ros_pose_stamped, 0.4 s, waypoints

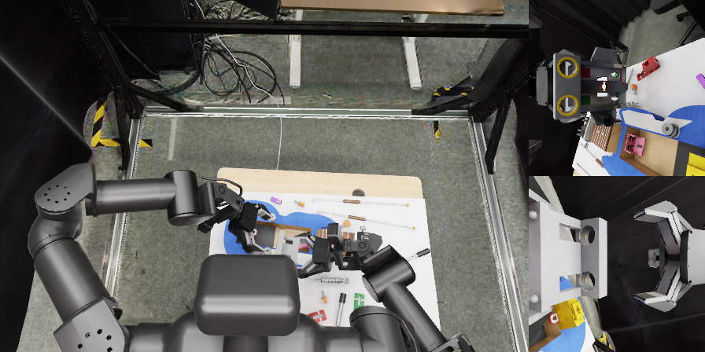R 239 -105 251, 4 94 -33, 92 -17 -36, 95. L 274 -41 320, -35 -73 -59, 92 -16 -35, 107. Camera 59 -16 1364, 36 -1 -93, 3 -100 2
right_pose: {position: {x: 0.2390, y: -0.1051, z: 0.2507}, orientation: {x: -0.688, y: -0.440, z: -0.333, w: 0.471}}
right_gripper: {position: 0.0947}
left_pose: {position: {x: 0.2743, y: -0.0413, z: 0.3195}, orientation: {x: 0.629, y: 0.631, z: -0.428, w: 0.150}}
left_gripper: {position: 0.1066}

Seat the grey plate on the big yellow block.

right_pose: {position: {x: 0.2390, y: -0.1049, z: 0.2511}, orientation: {x: -0.687, y: -0.440, z: -0.334, w: 0.472}}
right_gripper: {position: 0.0538}
left_pose: {position: {x: 0.2562, y: -0.0785, z: 0.2857}, orientation: {x: 0.629, y: 0.631, z: -0.428, w: 0.150}}
